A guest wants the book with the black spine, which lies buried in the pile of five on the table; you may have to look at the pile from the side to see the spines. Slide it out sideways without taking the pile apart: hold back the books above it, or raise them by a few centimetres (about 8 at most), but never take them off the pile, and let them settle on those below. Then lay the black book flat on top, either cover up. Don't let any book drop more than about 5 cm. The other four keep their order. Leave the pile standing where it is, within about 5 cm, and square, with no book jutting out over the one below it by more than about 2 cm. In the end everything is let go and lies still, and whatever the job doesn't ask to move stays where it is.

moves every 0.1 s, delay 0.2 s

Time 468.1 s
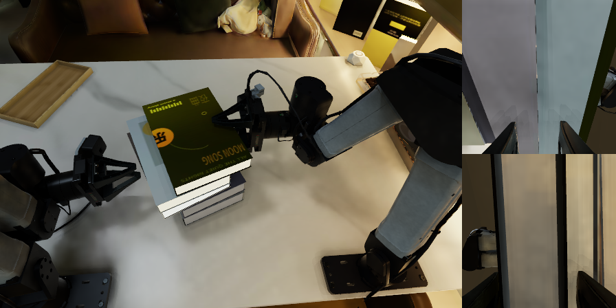C555 R495600337401501489501600498055 L456612321595502531502400502030

R514499509
R517499510501501500500
R515499507
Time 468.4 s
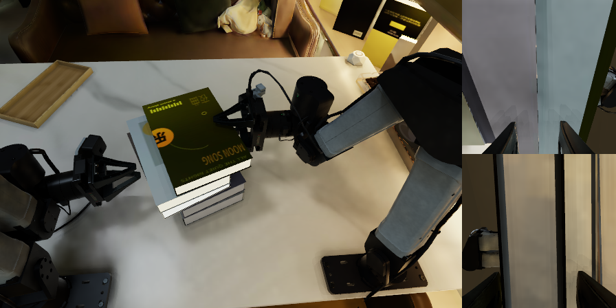C555 R497600338401501490501600498055 L456612321595502531502400502030

R516499507
R515499506
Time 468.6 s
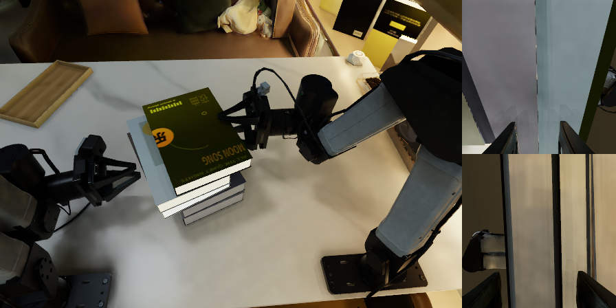C555 R499600340400501491501600497055 L456612321595502531502400502030

R512499504500499500500
R509499502
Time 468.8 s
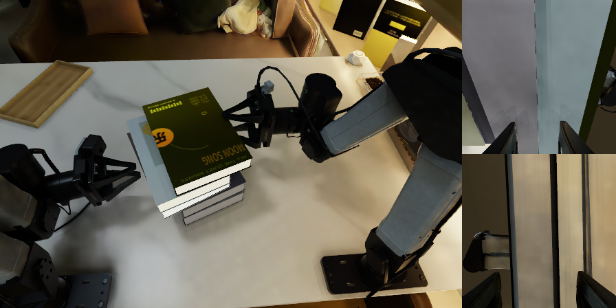C555 R501600341400501492501600497055 L456612321595502531502400502030

R509499503
R510499504
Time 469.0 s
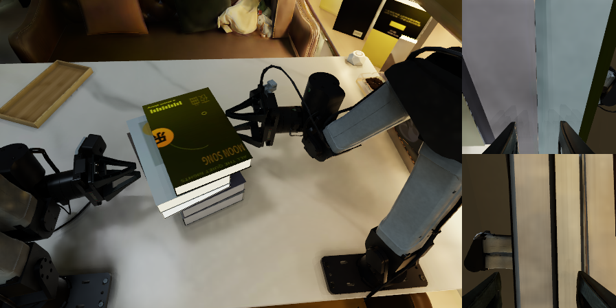C555 R502600342400501492501600497055 L456612321595502531502400502030

R511499505500500500500
R509499505
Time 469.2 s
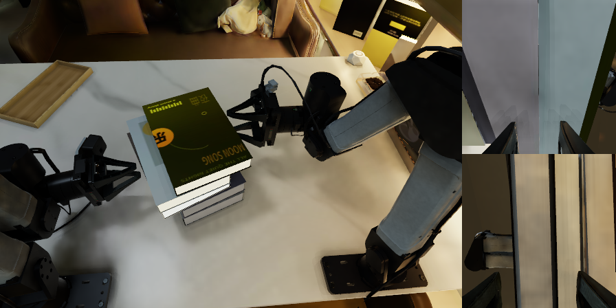C555 R503600342400501492501600497055 L456613321595502531502400502030

R507499503
R505499502
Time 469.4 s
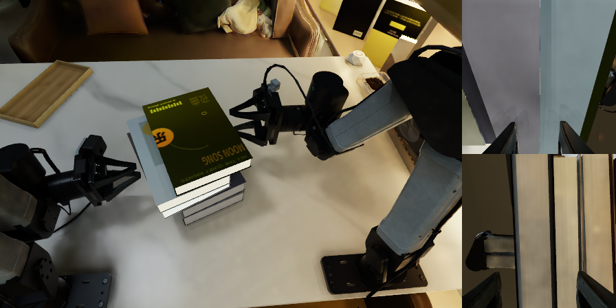C555 R504600343400501492501600497055 L456613321595502531502400503030

R504499501
R504499501
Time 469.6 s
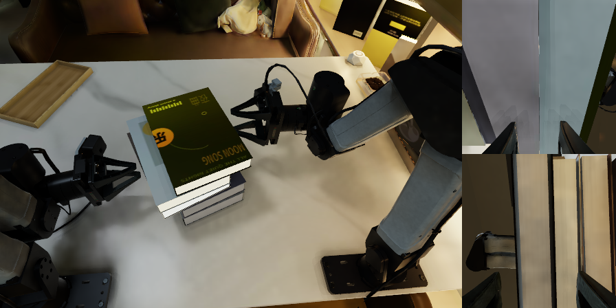C555 R505600343400501492501600497055 L456613321595502532502400502030

R504499502
R503499502
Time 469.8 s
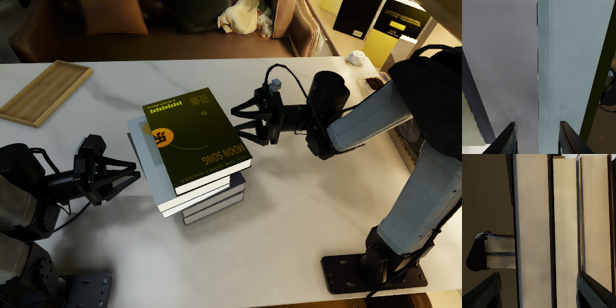C555 R505600343400501492501600497055 L456612321595502532502400502030

hold
hold
